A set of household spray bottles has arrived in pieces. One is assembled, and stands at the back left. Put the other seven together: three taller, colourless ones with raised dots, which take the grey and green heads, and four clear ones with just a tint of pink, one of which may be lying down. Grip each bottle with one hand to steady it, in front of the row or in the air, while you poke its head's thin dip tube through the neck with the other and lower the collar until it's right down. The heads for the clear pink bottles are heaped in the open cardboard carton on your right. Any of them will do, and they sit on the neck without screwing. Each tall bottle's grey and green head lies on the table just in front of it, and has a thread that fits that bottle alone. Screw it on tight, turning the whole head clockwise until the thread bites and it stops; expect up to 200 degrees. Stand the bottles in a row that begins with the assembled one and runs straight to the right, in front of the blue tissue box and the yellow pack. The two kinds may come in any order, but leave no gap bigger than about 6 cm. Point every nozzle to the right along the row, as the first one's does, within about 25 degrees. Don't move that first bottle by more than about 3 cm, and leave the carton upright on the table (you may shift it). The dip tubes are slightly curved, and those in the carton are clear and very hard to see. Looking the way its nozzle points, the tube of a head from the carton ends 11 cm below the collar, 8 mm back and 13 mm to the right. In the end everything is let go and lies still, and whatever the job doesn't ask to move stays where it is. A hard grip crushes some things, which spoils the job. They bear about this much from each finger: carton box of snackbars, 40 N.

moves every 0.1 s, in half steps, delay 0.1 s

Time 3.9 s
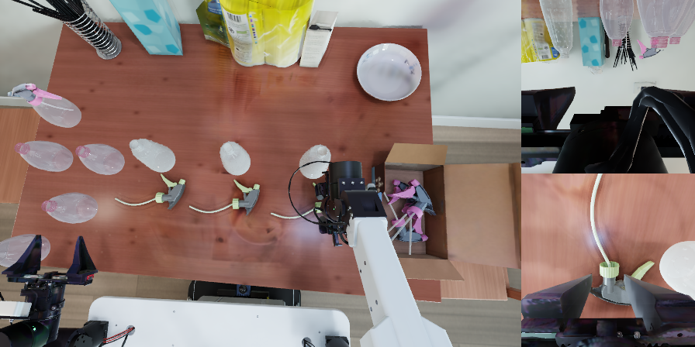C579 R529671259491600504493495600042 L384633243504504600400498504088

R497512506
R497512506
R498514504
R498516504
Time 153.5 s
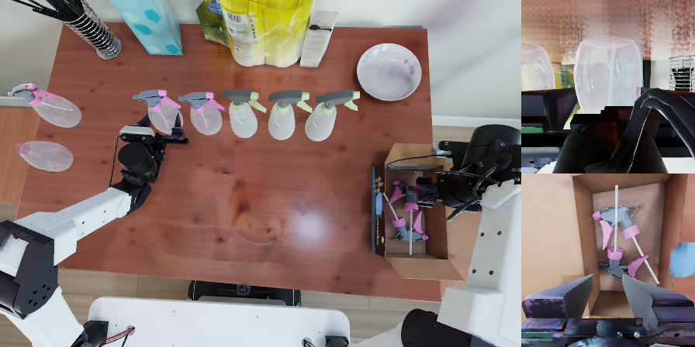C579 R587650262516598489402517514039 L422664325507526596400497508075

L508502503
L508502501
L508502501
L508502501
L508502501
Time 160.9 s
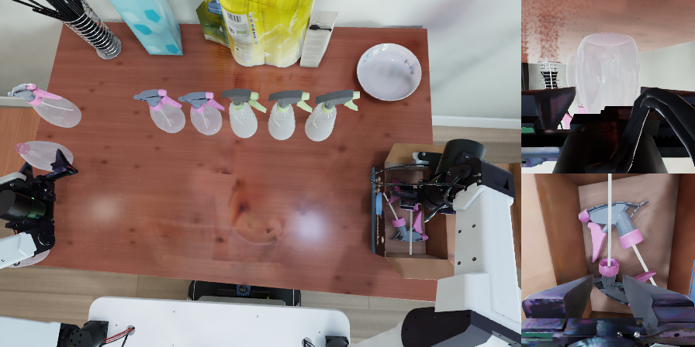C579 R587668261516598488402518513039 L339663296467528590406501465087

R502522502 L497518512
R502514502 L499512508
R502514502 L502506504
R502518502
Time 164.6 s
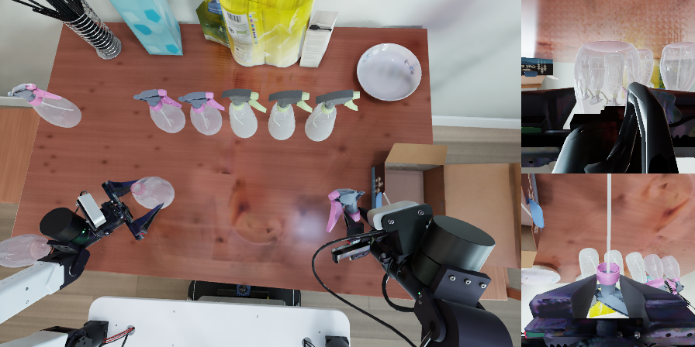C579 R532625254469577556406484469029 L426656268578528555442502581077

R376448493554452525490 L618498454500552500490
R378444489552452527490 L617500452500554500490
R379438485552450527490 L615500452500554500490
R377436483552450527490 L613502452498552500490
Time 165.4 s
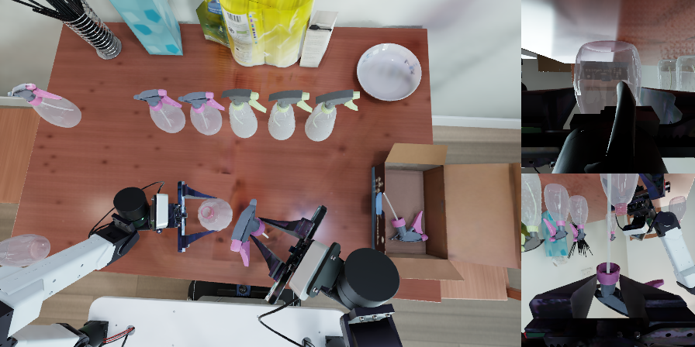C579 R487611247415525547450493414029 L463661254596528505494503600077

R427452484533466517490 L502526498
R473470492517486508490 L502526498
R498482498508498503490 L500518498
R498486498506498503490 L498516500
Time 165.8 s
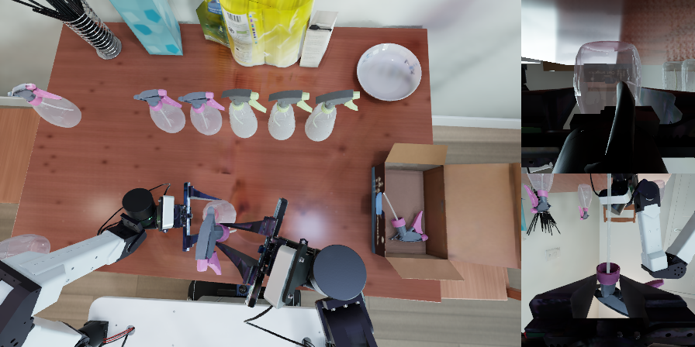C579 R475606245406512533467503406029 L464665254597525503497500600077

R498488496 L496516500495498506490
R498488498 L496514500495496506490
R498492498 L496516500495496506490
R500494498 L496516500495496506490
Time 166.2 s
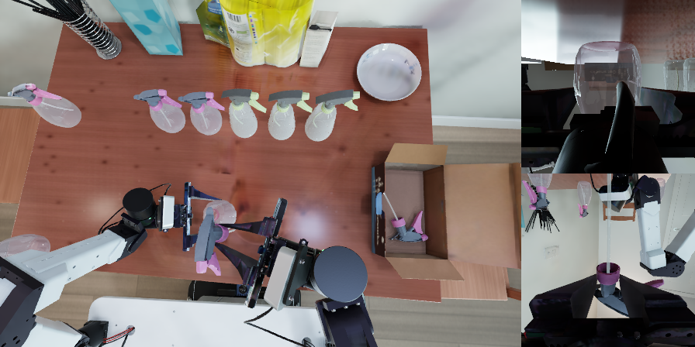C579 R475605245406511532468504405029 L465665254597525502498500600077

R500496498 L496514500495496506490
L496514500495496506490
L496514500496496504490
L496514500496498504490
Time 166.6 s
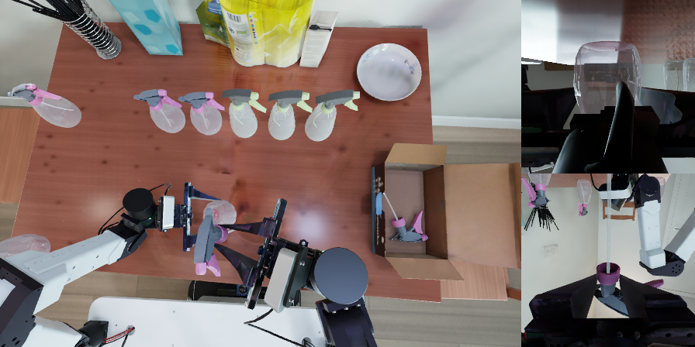C579 R475605245406510532468505405029 L465665254597525502498500600077

L496512500496498504490
L496512500496498504490
L496512500496498504490
L496512500496498504490
L496512500496498504490
L496512500496498504490
R477506512 L496512500496498504490
R454512524 L496512500496498504490
R443516533500504500490 L496512500496498504490
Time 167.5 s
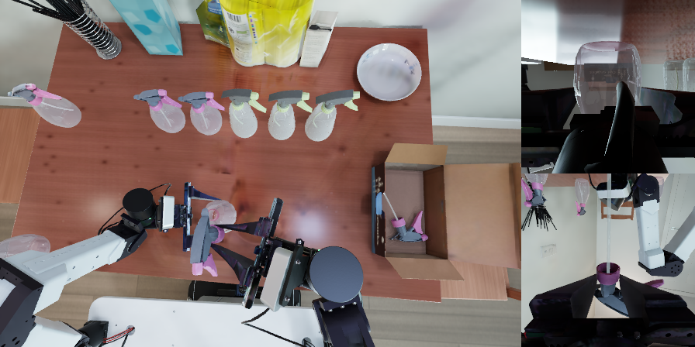C579 R472605245405510531470504405029 L465665254597525502497500600077

R443514535502506502490 L496512500496498504490
R457518528504504502490 L496512500496498504490
R472526522 L496512500496498504490
R487538513 L496512500496498504490
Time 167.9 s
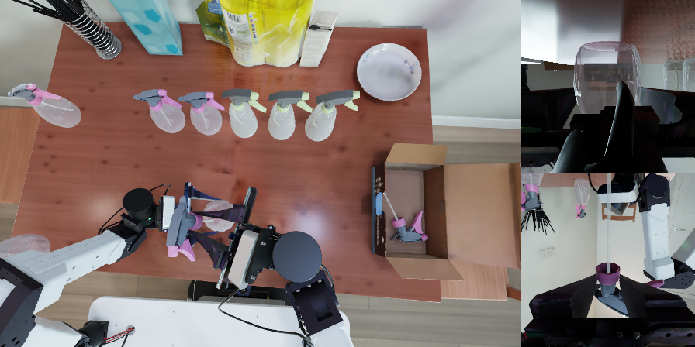C579 R463609250406509532469504405029 L465665254597525502497500600077

R491548507500504498490 L496512500496498504490
R493560507501504494490 L496512500496498504490
R493564509503502490490 L496512500496498504490
R495570510503502486490 L496512500496498504490
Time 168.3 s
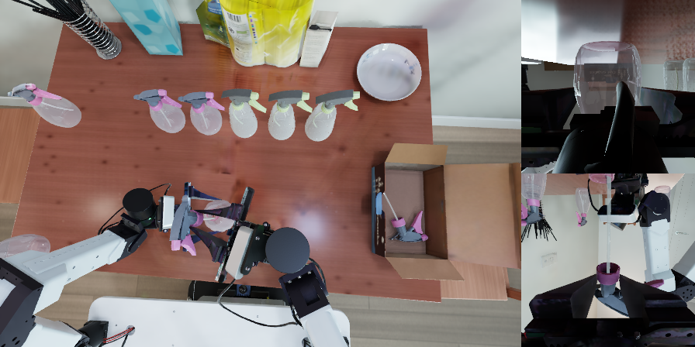C579 R461618251406511532468505405029 L465665254597525502497500600077

R499574510502502482490 L496512500496498504490
R499560508499502484490 L496512500496498504490
R500542504503500488490 L496512500496498504490
R502536504503502488490 L496512500
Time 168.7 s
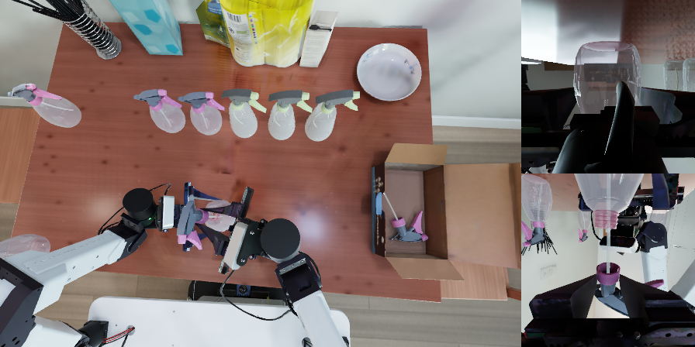C579 R460630252407519532468507405029 L465665254597525502498500600077

R502536504503502488490 L496512500496498504490
R502530502501502490490 L496512500496498504490
R502524502501500494490 L496512500496498504490
R502522502 L496512500496498504490
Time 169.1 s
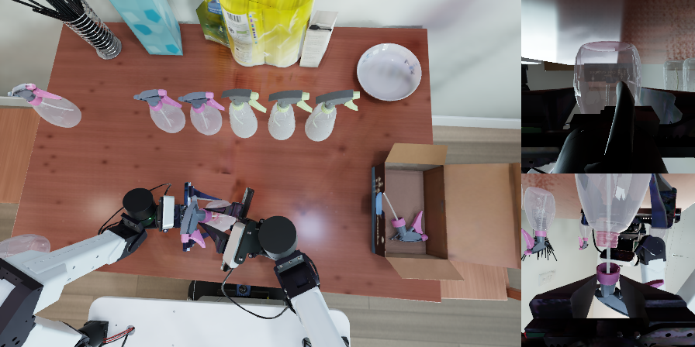C579 R460635253409524533468509406029 L465665254597525502498500600077

R504522502502500496490 L496512500496498504490
R504518502503500494490 L496512500496498504490
R504516504 L496512500496498504490
R504516504 L496512500496498504490
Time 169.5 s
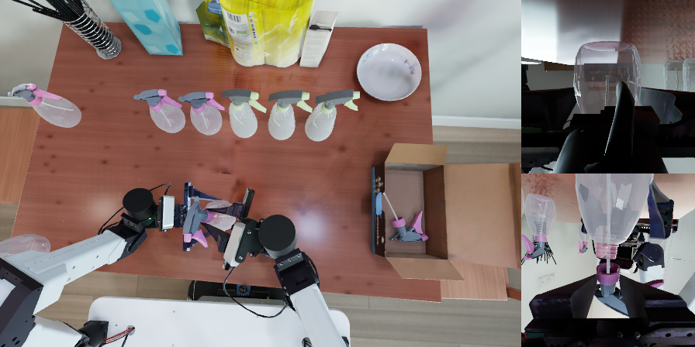C579 R460639253409526533469510405029 L465665254597525502498500600077

R502510502 L496512500496498504490
R502504502 L496512500496498504490
L496512500496498504490
L496512500496498504490
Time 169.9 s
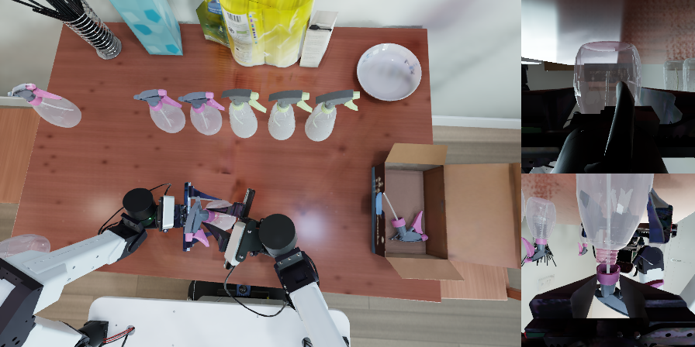C579 R461640253409526533469510405029 L465665254597525502498500600077

L496512500496498504490
L496512500496498504490
L496512500496498504490
L496512500496498504490
L496512500496498504490
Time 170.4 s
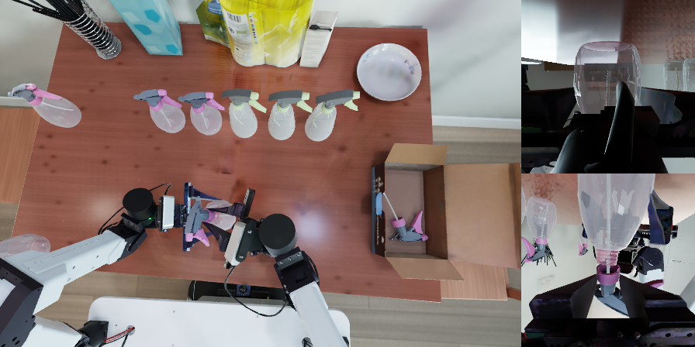C579 R461640253409526533469511406029 L465665254597525502498500600077

L496512500496498504490
L496512500496498504490
L496512500496498504490
L496512500496498504490
R498504504505500488490 L496512500496498504490
R495510506508500479490 L496512500496498504490
R496518502506498482490 L496512500496498504490
R498526498503498490490 L496512500496498504490
R506520499 L496512500496498504490
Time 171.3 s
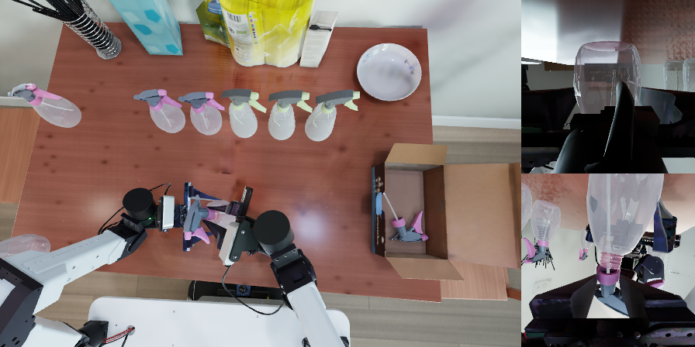C579 R460642254412533534470517406029 L465665254597525502498500600077

R510510499 L496512500496498504490
R516508501 L496512500496498504490
R522510502 L496512500496498504490
R520510504498504504490 L496512500496496504490
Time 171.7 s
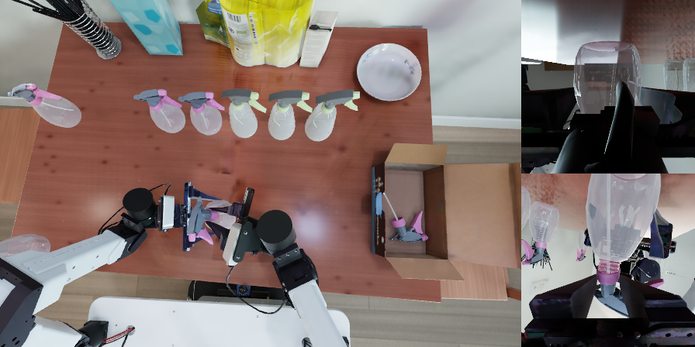C579 R462644253411532533472518406029 L465665254597525502498500600077

R518510506497504510490 L496512500496496504490
R514510505494504518490 L496514502496496504490
R511508507494506526490 L496514502494498503490
R509506507493506530490 L494514501494498503490
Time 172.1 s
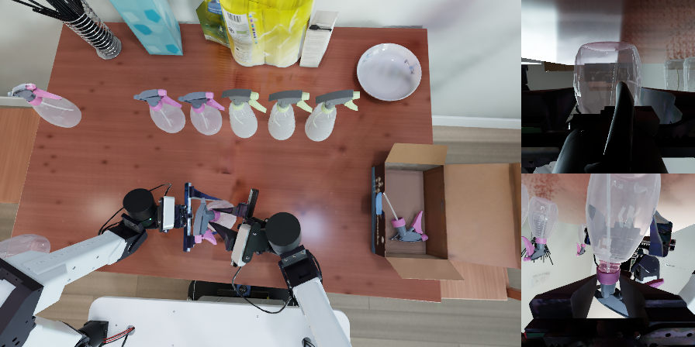C579 R463644253408524532472517406029 L465665254597525502498499600077

R507506507491506529490 L494514501494496503490
R507504507491504529490 L494514499494496503490
R507504507493504530490 L494514501496496504490
R506504505494504528490 L496514502496496504490
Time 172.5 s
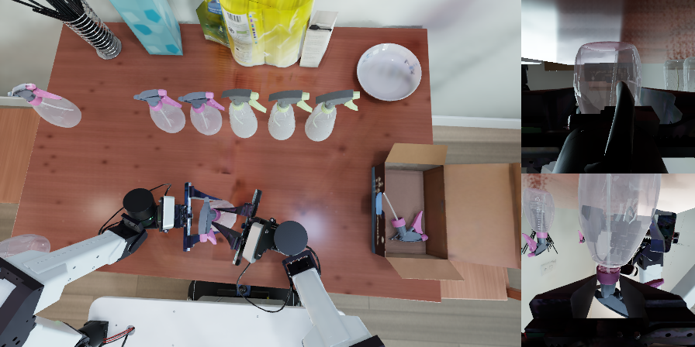C579 R463645253405507532469509405029 L465665254597525502498499600077

R504504504494506526490 L496512502496498504490
R500506504495504516490 L496512502496498504490
R496508504495504508490 L496514500496498504490
R494510501 L496512500496496504490
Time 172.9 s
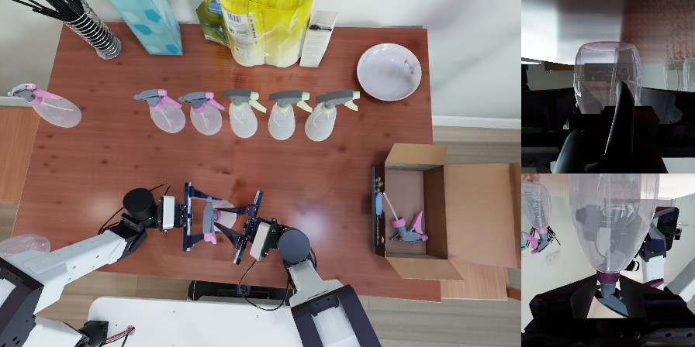C579 R463646253406496533467504406029 L465665254597525502498500600077

R498508502 L496512500496496504490
R498508502 L496512500496498504490
R498508502 L496512500496498504490
R500508502 L496512500496498504490
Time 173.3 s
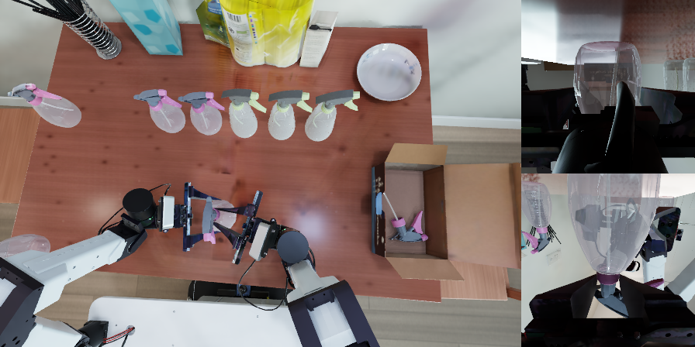C579 R463646253406495533467504406029 L465665254597525503497500600077

R500508502 L496512500496498504490
R498508502 L496512500496498504490
R498506502 L496512500496498504490
R500506502 L496512500496498504490
R500506502 L496512500496498504490
R500504502 L496512500496498504490
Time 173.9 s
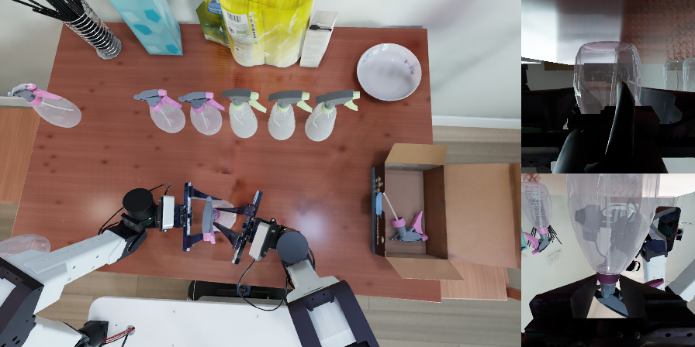C579 R463646253406495533466503406029 L465665254597525502497500600077

R500504502 L496512500496498504490
R500504502 L496512500496498504490
R500504502 L496512500496498504490
R500504502 L496512500496498504490
R500504502 L496512500496498504490
R502504502 L496512500496498504490
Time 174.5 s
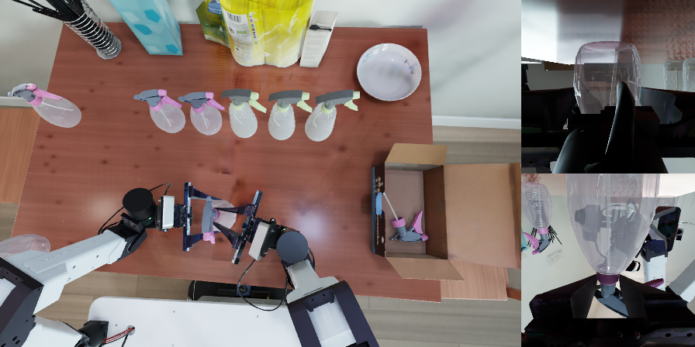C579 R463646253406495534466503406029 L465665254597525502498500600077

L498512500496498504490
L498512500496498504490
R500500500500500500515 L498512500496498504490
R500500500500500500515 L498512500498498504490
R500500500500500500513 L496512500498498504490
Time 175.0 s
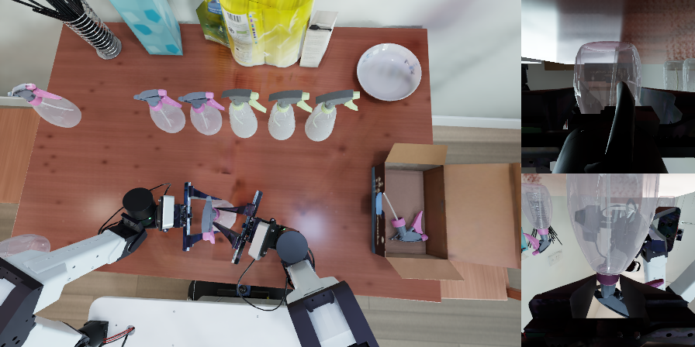C579 R463647254406496535465501406036 L465665254597525502498500600077

R499492492504496500500 L496512500496496504490
R499492492504496500500 L496512500496496504490
R499492494506496501500 L498512500496496504490
R498492496506496501500 L498512500496498504490
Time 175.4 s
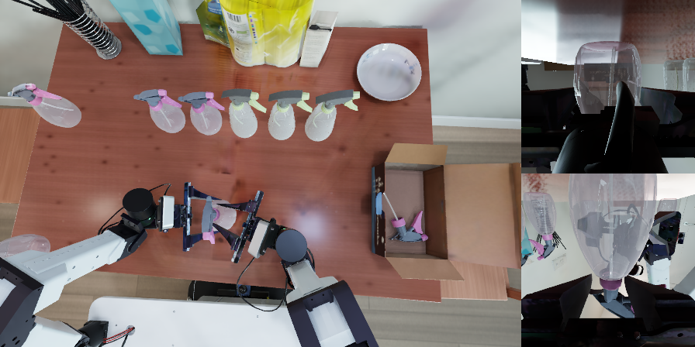C579 R463648254407497536464499407043 L465665254597525503497500600077

R529488487497508492500 L496512500496498504490
R560484479487520483500 L496512500496498504490
R578488485475528484500 L496486502496496504490
R577502493465532489500 L494458503496496504490
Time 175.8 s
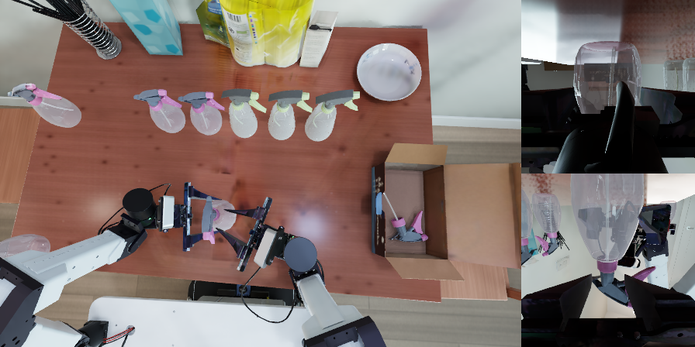C579 R470645251409504541459498409043 L464665254597526503497500600077

R570508498454534498500 L470452525496482502490
R564508502449534506500 L450448548505472494490
R564510504445536513500 L432454570509458493490
R564510504442538517500 L423456582511452491490
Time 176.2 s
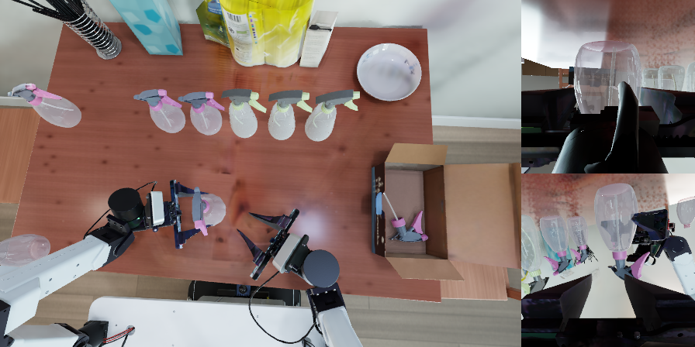C579 R482644250419517556442477422043 L456663259593532518479505598077

R564508504442538519500 L418456589513450491490
R564506504442538519500 L418456589513450491490
R566506502444540519500 L418454589515450491490
R566506502446542521500 L416454589515448491490
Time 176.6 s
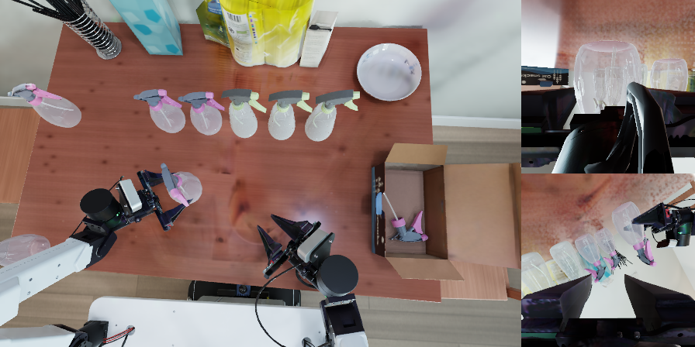C579 R494645250430530565431448450043 L439663275580534550446503584077

R564506502446544521500 L414454589515448491490
R564504502448544522500 L414456589515448491490
R566504502452544522500 L416456591517448493490
R566504500452546524500 L416454593517448493490
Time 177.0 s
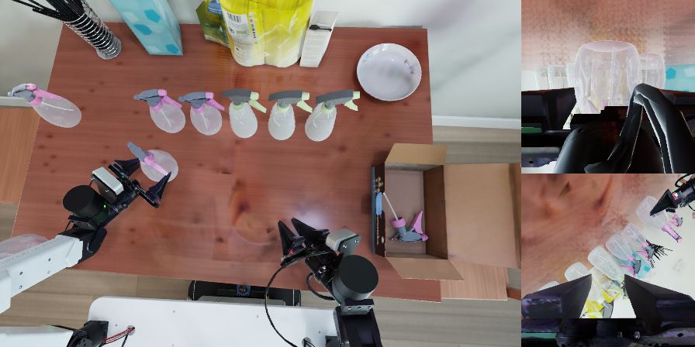C579 R506646250443544569431428490043 L421662290555534576419501558077

R566502500454548524500 L414452593517448493490
R566500500456550522500 L414454591517448493490
R566502500458550522500 L424460590514454495490
R566500500458550522500 L436464591512460495490
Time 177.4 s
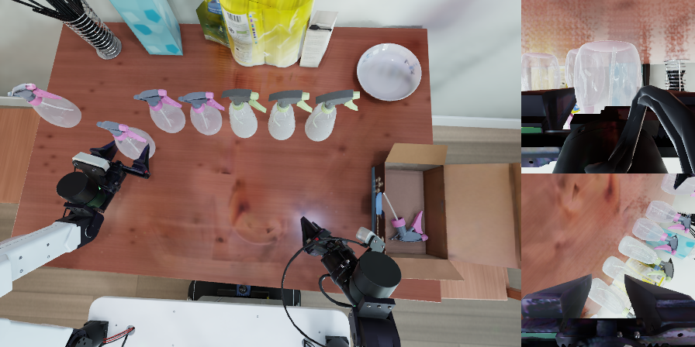C579 R518647250457558569445422530043 L403661306523532592403498525077

R566502500460552523500 L464472585512478495490
R564504498460554521500 L489478581515492493490
R566504498460556521500 L508486571513502493490
R568502498462556521500 L512484565513506493490
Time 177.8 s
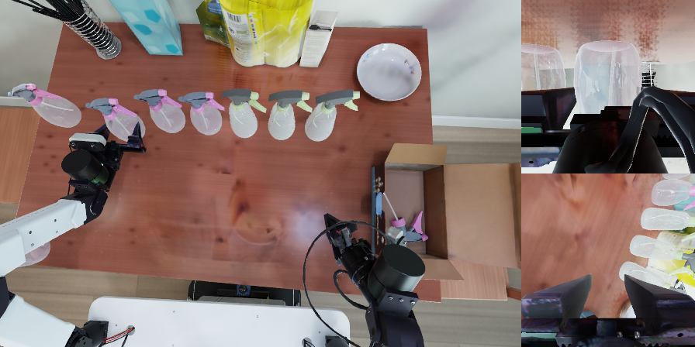C579 R530647250469570564471428564043 L395663320507532594400497508077

R569502496464556521500 L512484545515506493490
R567502494464558519500 L512486527515506493490
R567502496464558517500 L513494513512508495490
R567502494464560517500 L511504509508508495490
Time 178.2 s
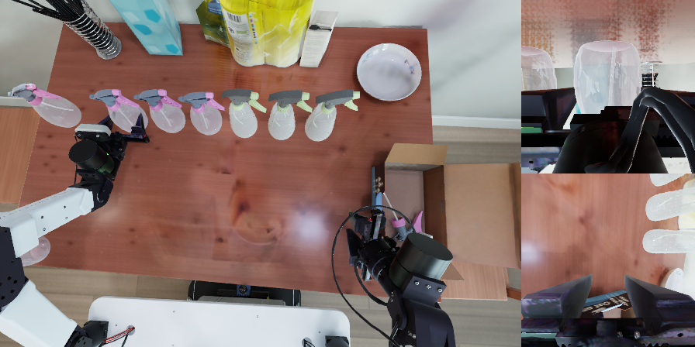C579 R542648250480581556505444583043 L395665327506529596400498507077

R545502494477540510500 L512502505506508497490
R521500494490518503500 L512500503502508496490
R506498497 L512500501500506498490
R506496501 L512500501500506498490
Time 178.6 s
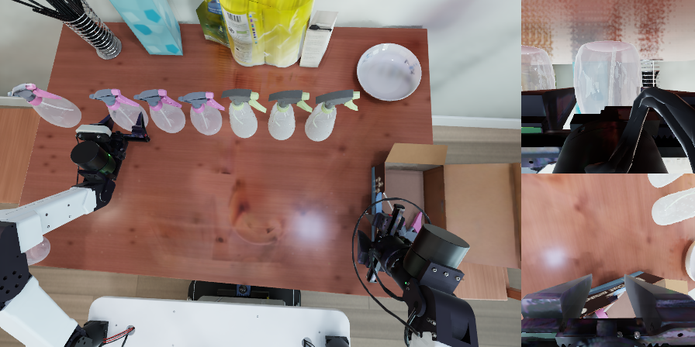C579 R548648250485586549525456586043 L395665327507526596400499507077

R506496501 L512500501500506498490
R506496501 L512500501500506498490
R504498500 L512500501500506498490
L510500501500506498490
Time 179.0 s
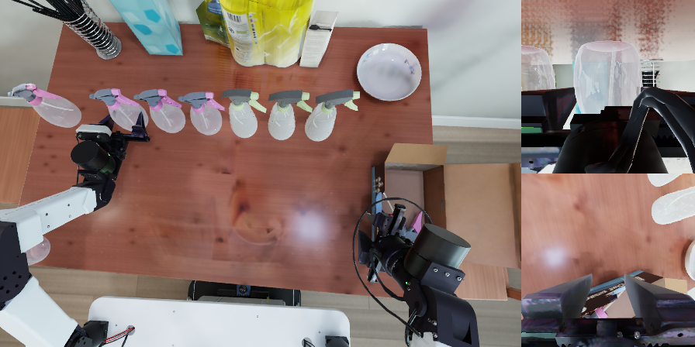C579 R548648250485586549525456586043 L395665327507526596400499507077

L510500501500506498490
L508500499
L508500499
L506500499
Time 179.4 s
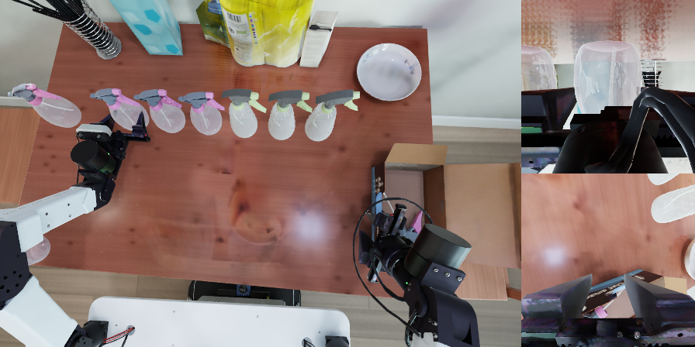C579 R549648250486586549525456586043 L396665328509526596400499509077

hold
hold
hold
hold
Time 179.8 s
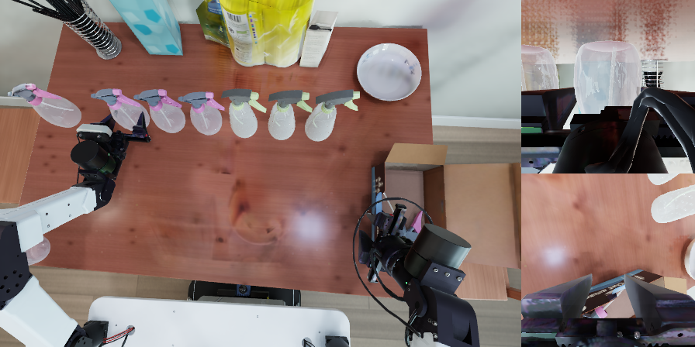C579 R549648250486586549525456586043 L396665328510526596401499510077

hold
L500500500500500500514
L500500500500500500512
L500500500500500500511
L491478509508496501500
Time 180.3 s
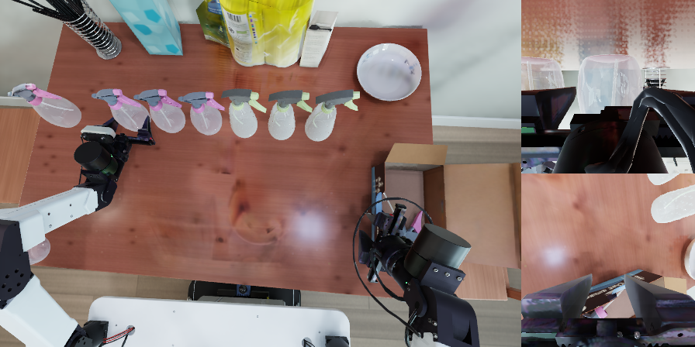C579 R549648250486586549525456586043 L398669326512530595401500512087

L487470511510494499500
L489474509508496499500
L492482505506496501500
R524502498490522505500 L492474473
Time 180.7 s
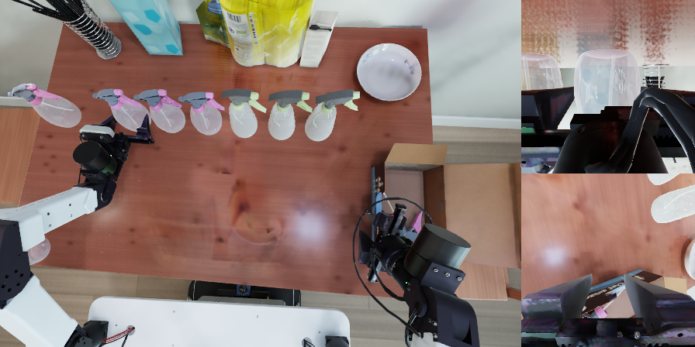C579 R549648250486586549525456586043 L397667327511528596401500511087

R550502498479544510500 L491466441
R565506494471558513500 L490454427500500502500
R565508492469562515500 L488450429498500504500
R563508490467562515500 L478434434489500509500
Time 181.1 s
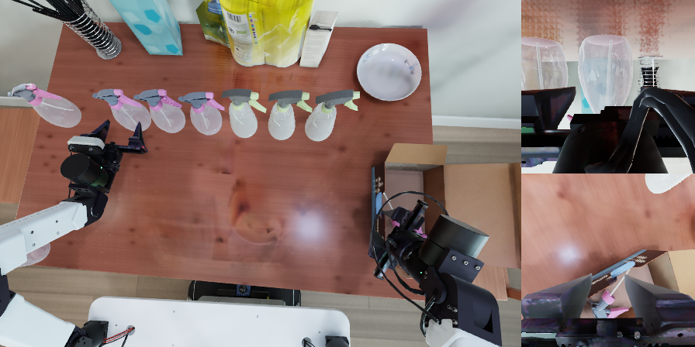C579 R557648250493591541549468581043 L395659317510527596401499510087

R563508490467562515500 L470422435483500515500
R561508487467562515500 L462424434476502518500
R560508485467562515500 L462440430470504519500
R558508485467562515500 L453462418464504519500
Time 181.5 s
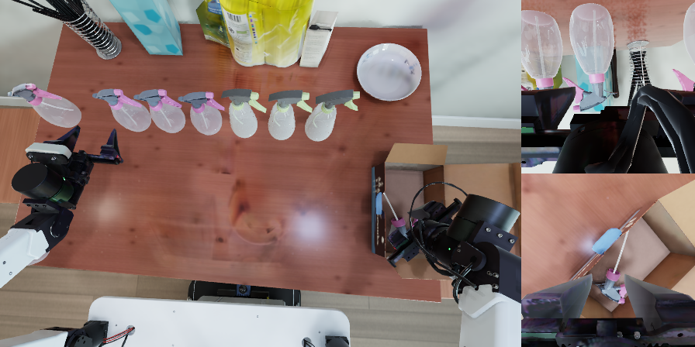C579 R570648251497597525578487561043 L389642305506534594401492509087

R558508483467562515500 L446472407460506517500
R533508485477540510500 L439490398461508513500
R509508485487518507500 L439502392463510507500
R495504490494504503500 L441510390470510501500
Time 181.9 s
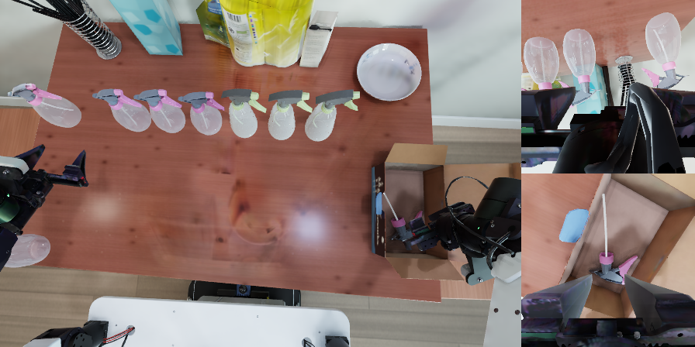C579 R579649250497599511594499535043 L377635289503553585402485513087

R497504492 L445510391474510496500
R497504494 L447510391483510490500
R497504494 L447508393489508487500
R498504496 L447506395497506486500
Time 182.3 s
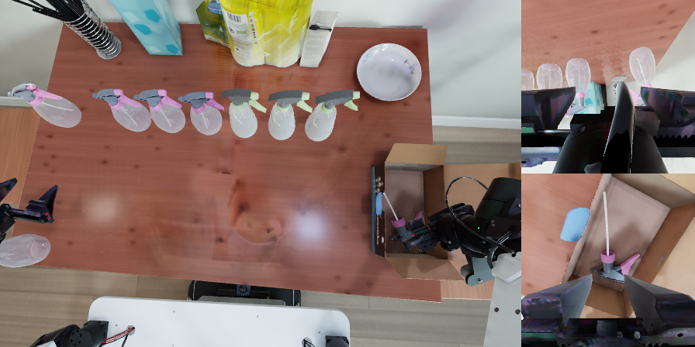C579 R579649249496599510594500534043 L363635269507563577402489517087

R498502496 L449504395503506484500
L451506397512502483500
L455506400518500483500
L454508402525496486500
